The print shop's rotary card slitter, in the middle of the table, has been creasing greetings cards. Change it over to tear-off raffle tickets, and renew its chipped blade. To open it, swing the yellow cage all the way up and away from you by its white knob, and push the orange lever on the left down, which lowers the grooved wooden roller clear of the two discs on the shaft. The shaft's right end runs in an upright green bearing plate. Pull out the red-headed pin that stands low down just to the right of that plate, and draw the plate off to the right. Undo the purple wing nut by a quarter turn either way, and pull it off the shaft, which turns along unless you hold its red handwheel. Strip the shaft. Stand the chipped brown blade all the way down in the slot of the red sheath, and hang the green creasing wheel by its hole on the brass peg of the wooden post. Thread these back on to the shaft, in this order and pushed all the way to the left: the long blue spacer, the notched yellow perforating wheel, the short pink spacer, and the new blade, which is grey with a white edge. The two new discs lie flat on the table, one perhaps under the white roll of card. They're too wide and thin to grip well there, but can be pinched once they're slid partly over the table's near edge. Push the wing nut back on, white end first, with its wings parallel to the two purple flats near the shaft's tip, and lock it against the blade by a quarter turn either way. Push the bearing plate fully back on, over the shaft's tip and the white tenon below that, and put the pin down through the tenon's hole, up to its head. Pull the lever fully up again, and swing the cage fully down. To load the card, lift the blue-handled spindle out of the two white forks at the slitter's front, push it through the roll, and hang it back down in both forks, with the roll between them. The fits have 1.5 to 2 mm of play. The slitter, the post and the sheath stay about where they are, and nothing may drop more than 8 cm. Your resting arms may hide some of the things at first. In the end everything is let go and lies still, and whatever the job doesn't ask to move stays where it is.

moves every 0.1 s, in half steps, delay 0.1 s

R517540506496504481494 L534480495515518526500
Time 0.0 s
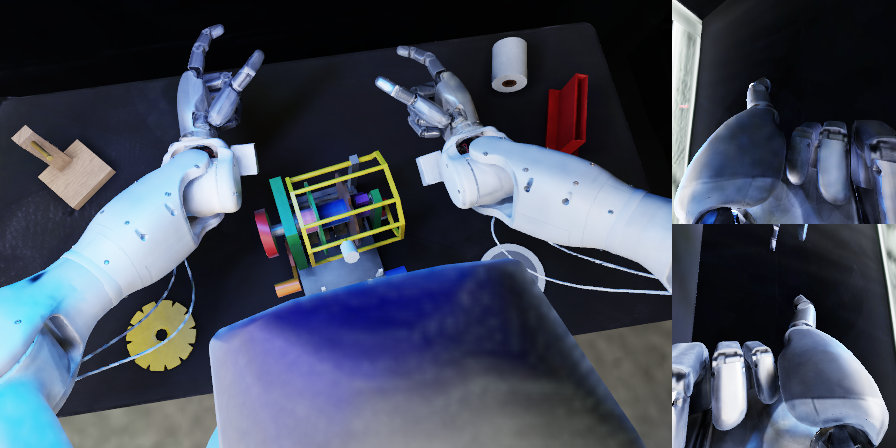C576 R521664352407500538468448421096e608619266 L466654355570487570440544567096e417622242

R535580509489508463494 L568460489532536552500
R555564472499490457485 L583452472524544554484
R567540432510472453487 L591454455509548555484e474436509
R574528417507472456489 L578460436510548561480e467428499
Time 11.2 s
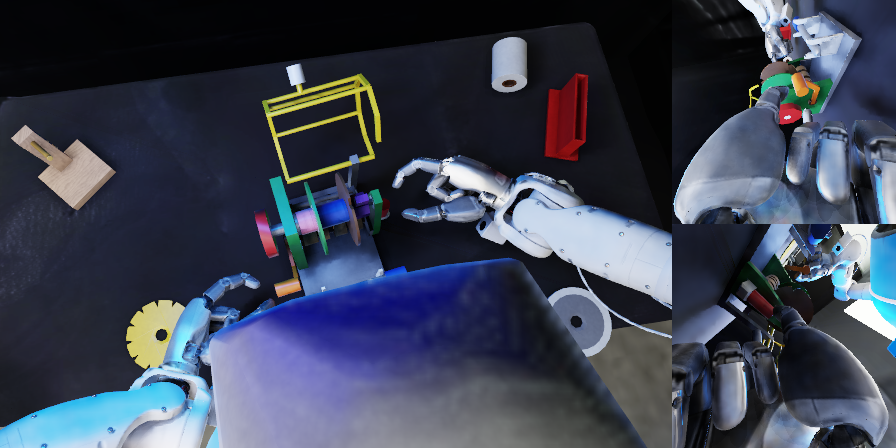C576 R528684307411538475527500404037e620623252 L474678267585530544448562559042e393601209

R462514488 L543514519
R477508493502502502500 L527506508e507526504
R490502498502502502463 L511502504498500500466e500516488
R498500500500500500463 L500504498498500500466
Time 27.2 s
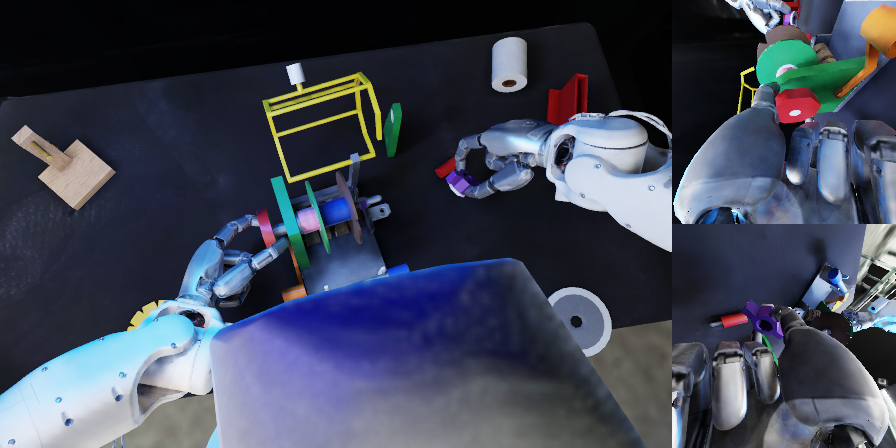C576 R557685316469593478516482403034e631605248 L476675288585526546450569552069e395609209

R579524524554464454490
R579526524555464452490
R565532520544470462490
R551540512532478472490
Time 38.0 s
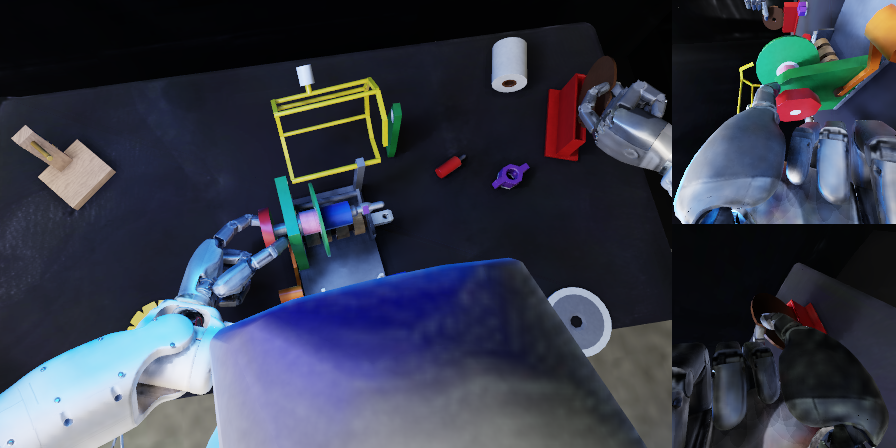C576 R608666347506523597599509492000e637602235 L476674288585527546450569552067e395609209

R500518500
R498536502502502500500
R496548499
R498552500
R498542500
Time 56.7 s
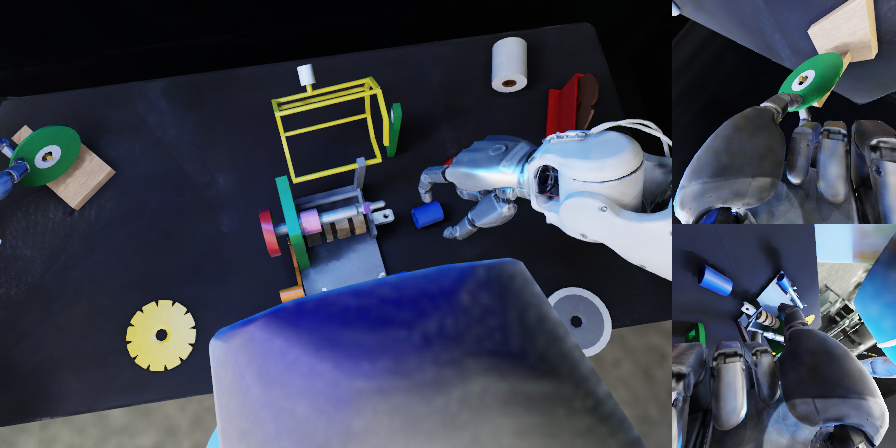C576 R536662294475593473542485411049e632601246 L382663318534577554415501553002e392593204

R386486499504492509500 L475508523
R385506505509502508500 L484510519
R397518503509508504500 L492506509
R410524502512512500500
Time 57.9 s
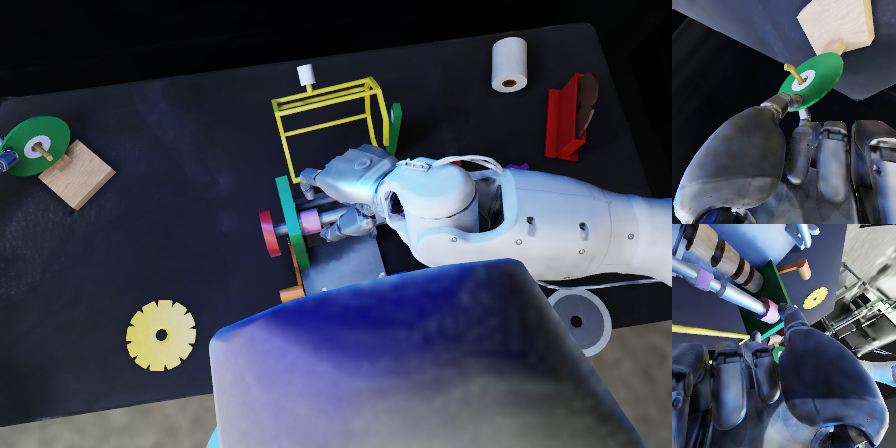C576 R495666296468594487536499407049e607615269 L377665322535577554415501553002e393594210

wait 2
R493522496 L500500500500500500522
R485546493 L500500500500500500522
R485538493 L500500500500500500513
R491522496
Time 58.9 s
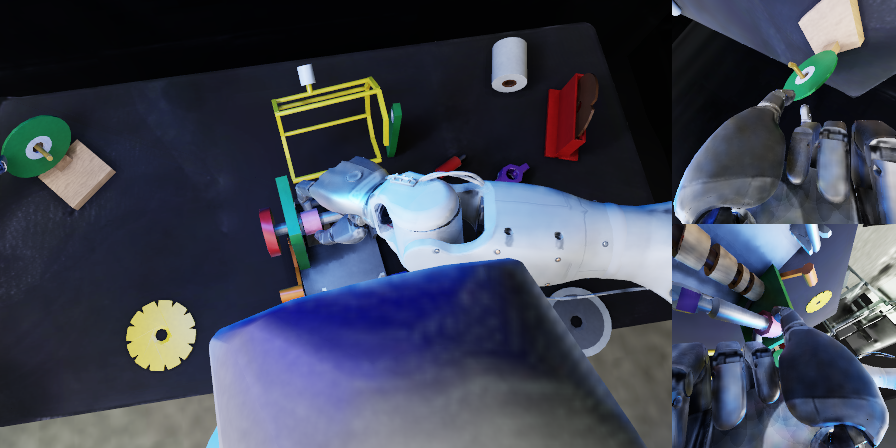C576 R493674295467594488536500407032e605618269 L376660314535578551417501555020e392592200

R500500500500500500472 L540520392491510513500
L546522397492512511500
L555528403490512508500
L562534407491512506500
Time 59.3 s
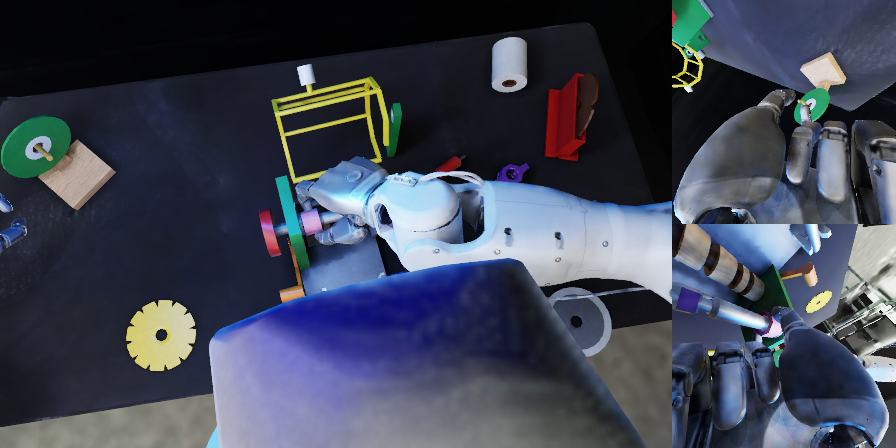C576 R493674295467594488536500407032e605618269 L387664291533584543423498563020e394591180

L570540418491512504513
L576544428489512502513
L583548435487512502519
L586552440486512499514e499482504
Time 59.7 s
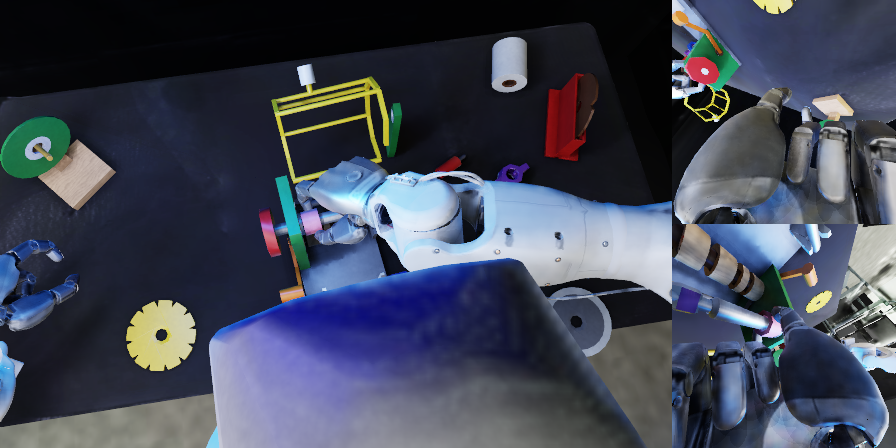C576 R493674295467594488536500407032e605618269 L404673274534588533430501571035e397589170

L584552440486512497519e495482513
L581552435486512497515
L571548423488514498509
L563544413490514500500
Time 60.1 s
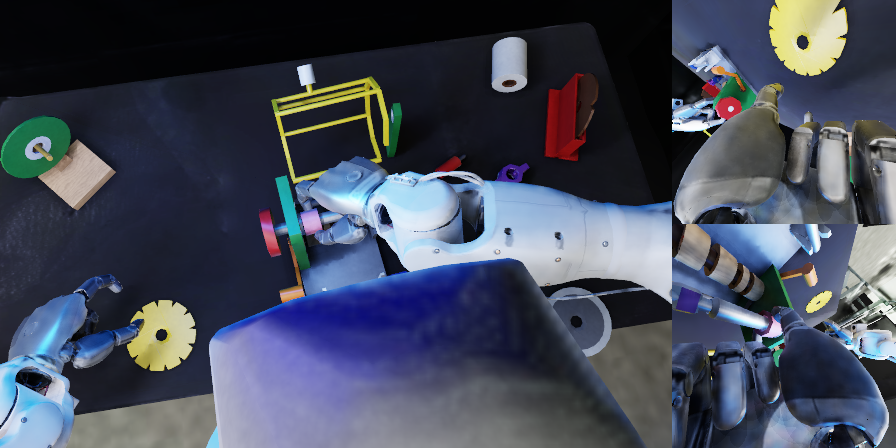C576 R493674295467594488536500407032e605618269 L422684259538590520437510577057e397586171

L543532419491512502500
L527522428493510503500
L514510462
L502502492e496492507
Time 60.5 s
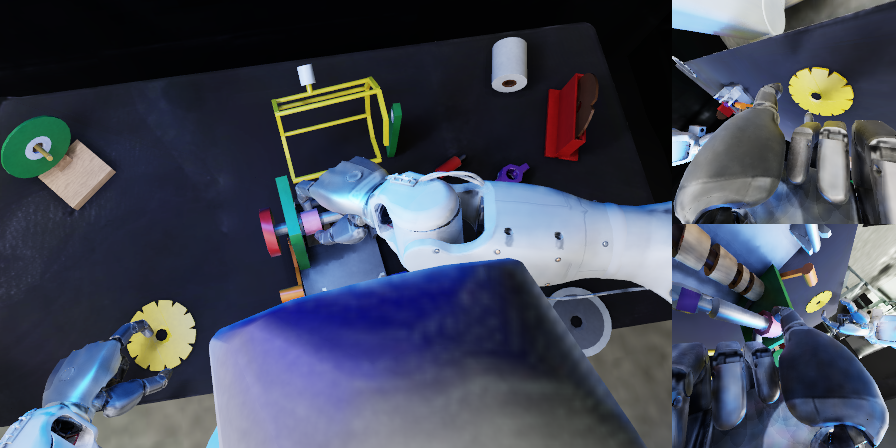C576 R493674295467594488536500407032e605618269 L430690244539591512443514581059e398584169

Le496494509
hold
hold
hold
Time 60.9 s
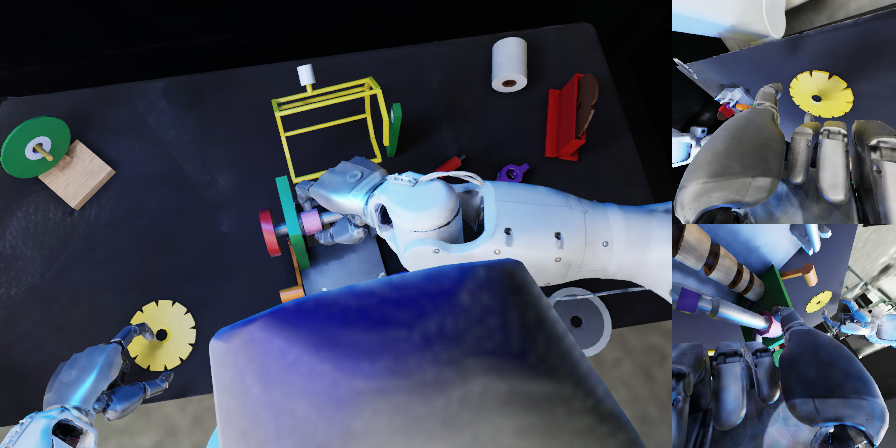C576 R493674295467594488536500407032e606618269 L431690243539591511443514581059e397584171

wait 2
R520500504 L502522500
R541500510 L502544498
R560500516 L502540498
R570500518 L502530500
R574500519 L502514500
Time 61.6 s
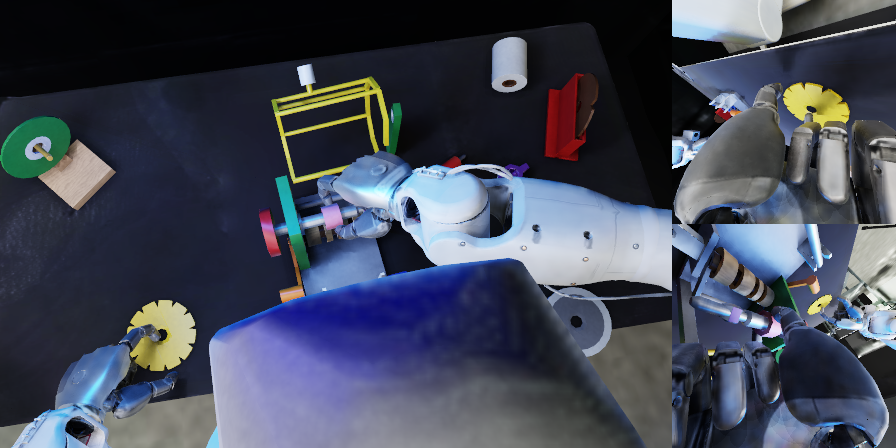C576 R503674297467594488535500407032e613615265 L431698243539592511443514581059e395587177

R574500519
R574500519
R574500519
R578506516
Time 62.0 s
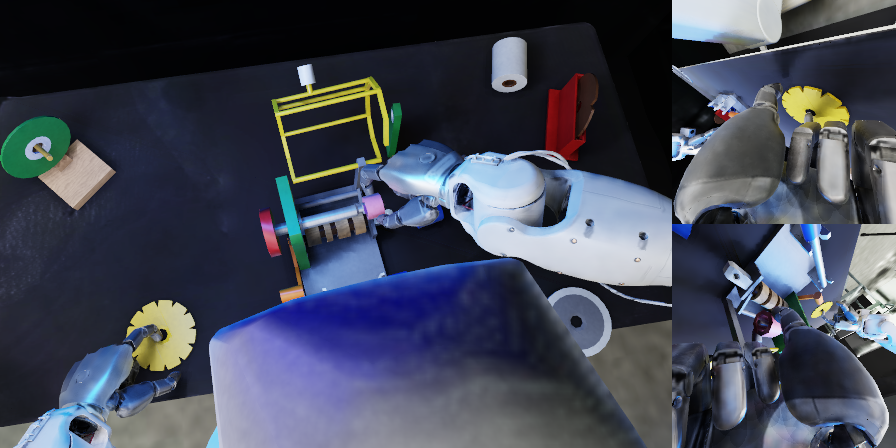C576 R519674301467594488536500407032e623610257 L431699243539592511443514581059e394588179

R583510513
R593528496500494500490
R602548480500490500490
R605552475500492498490
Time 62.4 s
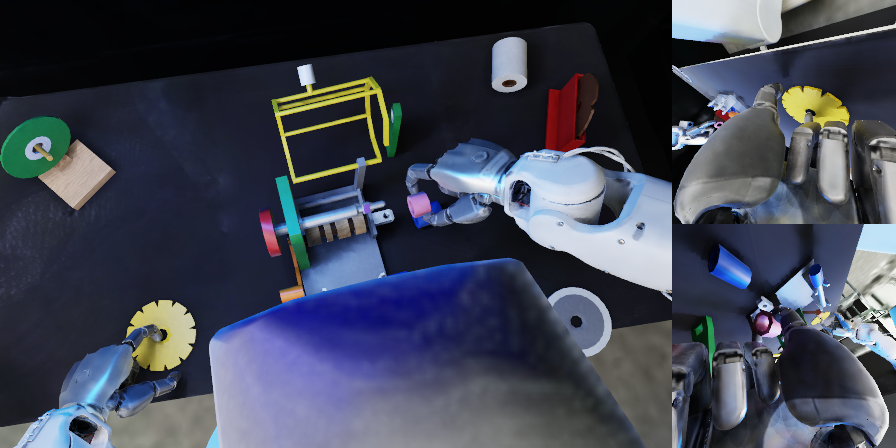C576 R538678302467594487539501408032e631605248 L431699243539592511443514581059e394588179

R603550474500490498490
R599548475498490500490
R593546476500492500490
R571548482500494500490
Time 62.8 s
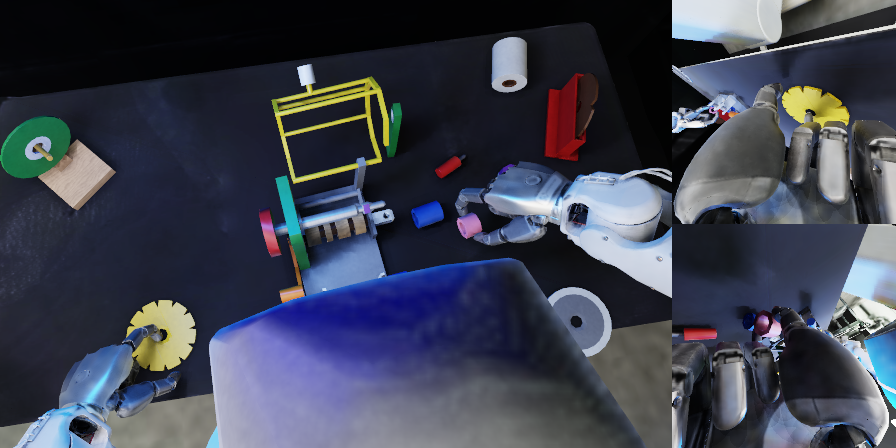C576 R560689297469594485545500411032e636601239 L431699243539592511443514581059e394588179

R548548485
R522540492
R505532497
R498516500
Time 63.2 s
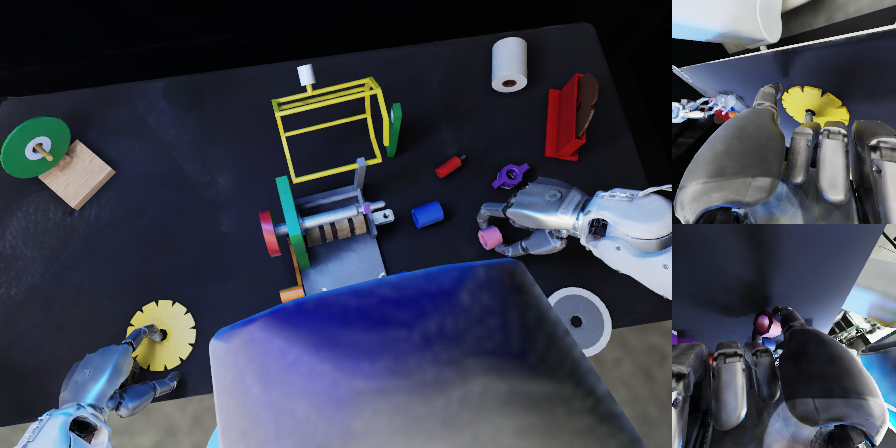C576 R569698294469594484547500412032e636602238 L431699243539592511443514581059e394588179

R498504498
hold
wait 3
R500500500500498500524 L500504500
R500500500500498500524 L500506500
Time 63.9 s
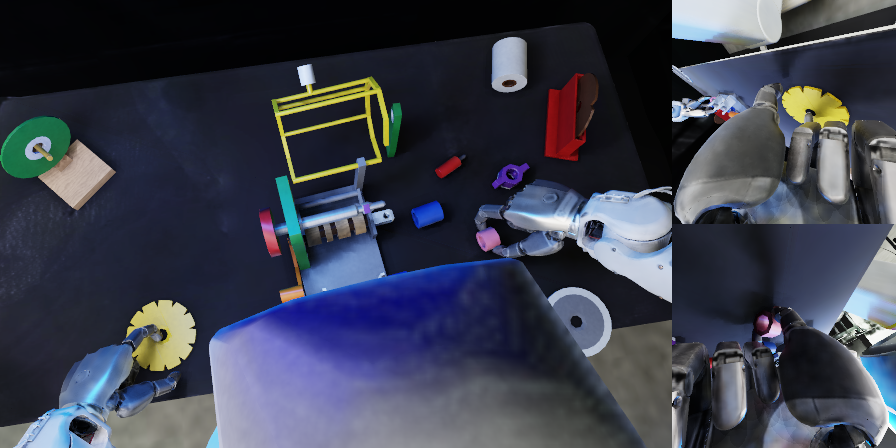C576 R568700294469594484547500412032e636603239 L431699243539592511443514581059e394588179

R500500500500500500518 L500506500
L500506500
L496504491
L489500482
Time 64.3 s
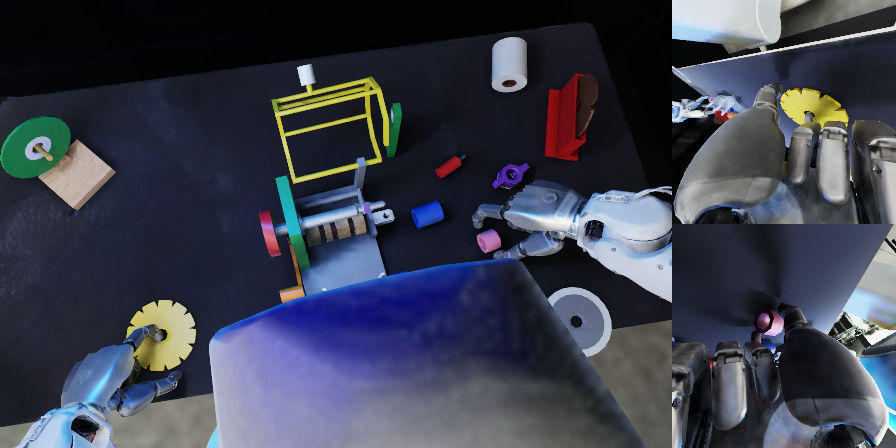C576 R568700294469594483548500412049e636603239 L431700243539591512443514581059e394588180

L486500471
L483500464
R503468505 L480500459
R504436511496500499500 L478502457
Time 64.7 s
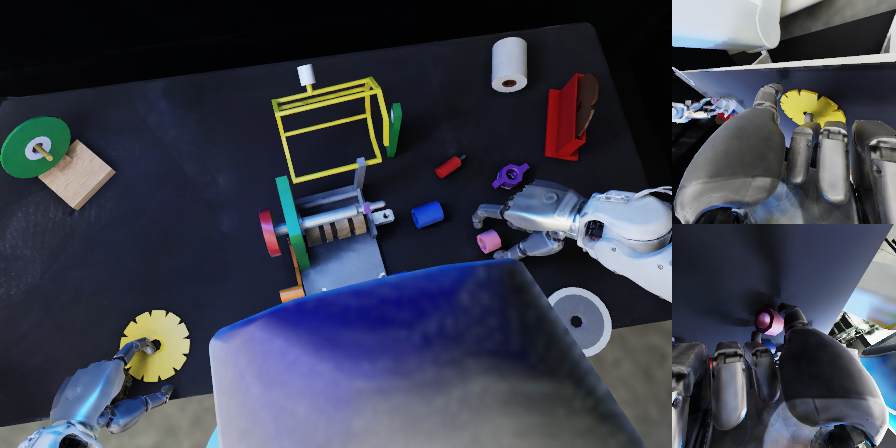C576 R568698294469594483548500412049e636603239 L427700236539591512443513581059e395586176

R466438516490502498500 L478502457
R427450516486502499500 L478502457
R416474534496502499500 L479502455
R416496550507504497500 L479502455
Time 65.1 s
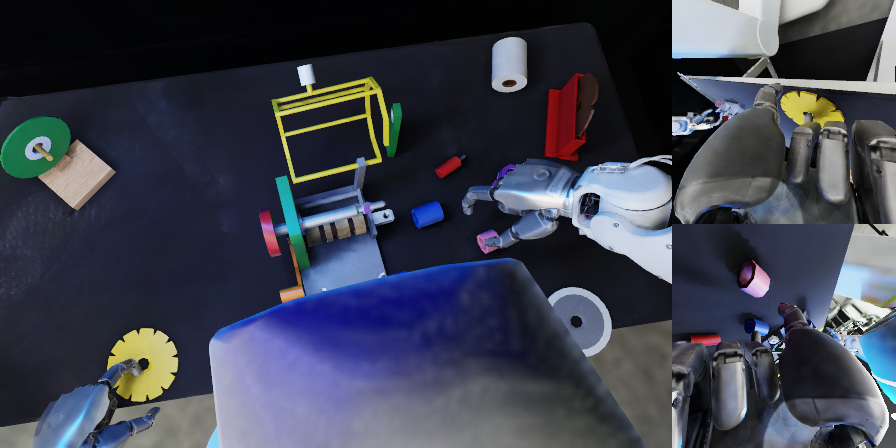C576 R559687298470593478546494412049e635601240 L423700228539591513444513582059e397583172

R430522541508504500500 L480504459
R445542530510504502500 L483504464
R471528512506504501500 L484502468e499490504
R492506500 L486502471e499492506
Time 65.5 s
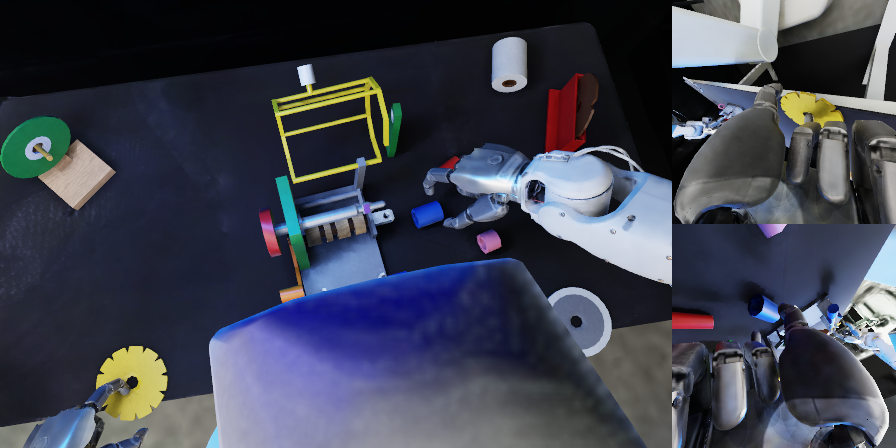C576 R545692306469594485543499410049e629608249 L419700221539591513444512582060e398581170

L494504480
L498504491
L499504494
L499504494
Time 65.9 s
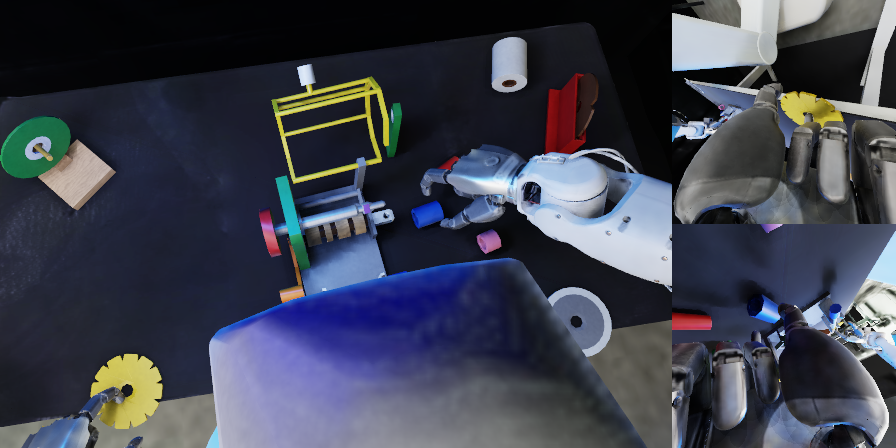C576 R545692306469594485543500410049e629608250 L418700218539591513444512582060e398580170

L499502496
L499502496
L499504494
L499504494
L499504494
L499502496
L499502496
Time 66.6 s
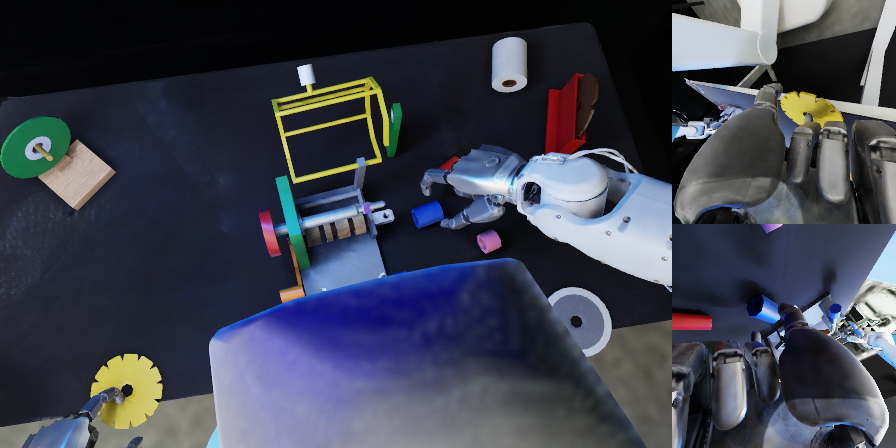C576 R545692306469594485543500410049e629609250 L418700218539591513444512582060e398580170

L499504494
L499504494
R493524496 L491472494498496498500
R485548493 L481440492498494498500
R487540493 L444458464498476489500
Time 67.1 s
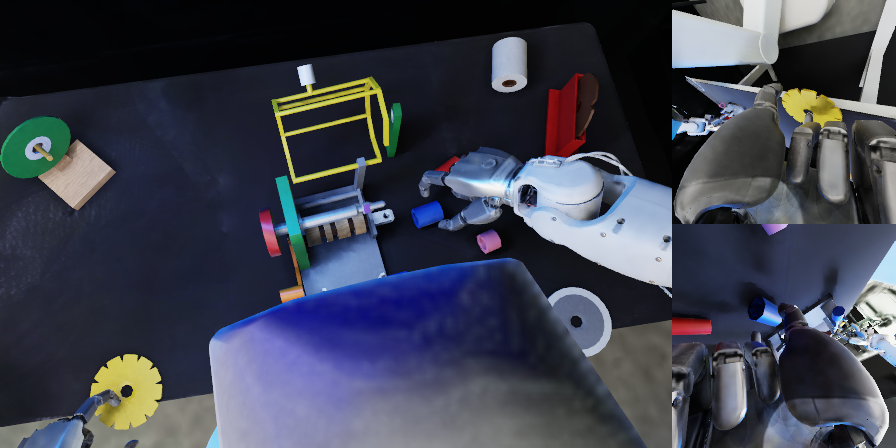C576 R544696306469594485543500410049e628610251 L416696217539591512442514581060e400577167

R491522496500498500500 L411488435498460481500e507482497
R496510499500498500460 L439504441492446468493e494496511
R498502500500498500460 L476514450485436456493
R500500500500500500472 L498518469486438450488
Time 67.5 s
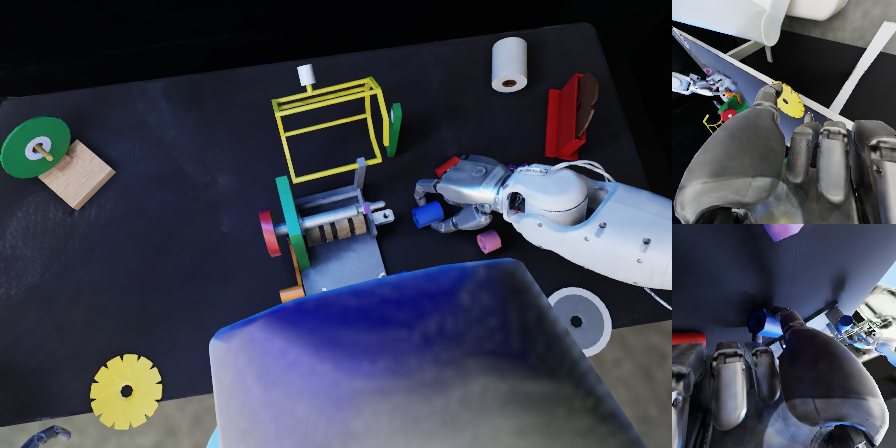C576 R542700305469594485543500410031e626612252 L403693206551583524422532554057e403573164

R500500500500500500472 L511520484487438446490
R500500500500500500472 L517520497489440443489
L518520502492442441493e484528517
L518518512494442440492e481532523
